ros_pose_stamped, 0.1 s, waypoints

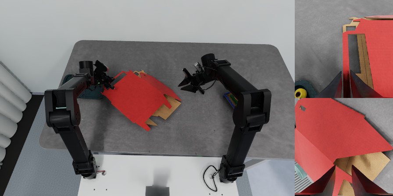R 401 -118 122, 11 68 -73, -35 -66 -67, 20. L 472 252 89, 58 -49 -65, -66 -75 -1, 9. Camera -137 34 872, 53 2 -85, 3 -100 -1
right_pose: {position: {x: 0.4011, y: -0.1181, z: 0.1222}, orientation: {x: -0.911, y: 0.185, z: 0.014, w: 0.369}}
right_gripper: {position: 0.0199}
left_pose: {position: {x: 0.4715, y: 0.2521, z: 0.0888}, orientation: {x: 0.850, y: -0.320, z: 0.394, w: 0.142}}
left_gripper: {position: 0.0088}

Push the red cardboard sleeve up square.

right_pose: {position: {x: 0.4218, y: -0.0989, z: 0.1091}, orientation: {x: -0.909, y: 0.190, z: 0.012, w: 0.369}}
right_gripper: {position: 0.0133}
left_pose: {position: {x: 0.4591, y: 0.2513, z: 0.0874}, orientation: {x: 0.836, y: -0.355, z: 0.385, w: 0.165}}
left_gripper: {position: 0.0000}
